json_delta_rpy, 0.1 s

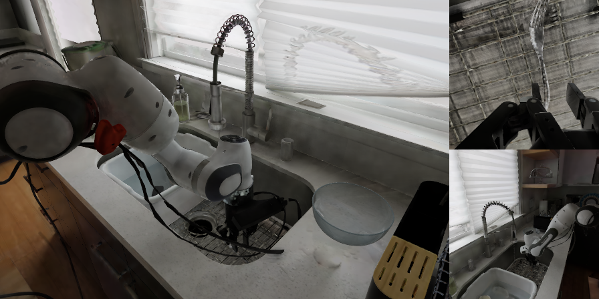R 603 -196 -143, -5 -11 -99, -95 31 1, 30. Camera 138 -559 549, 63 57 -52, 66 -75 -2

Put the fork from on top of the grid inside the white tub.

{"arm": {"position": {"x": -1.2, "y": -1.2, "z": -7.4}}}
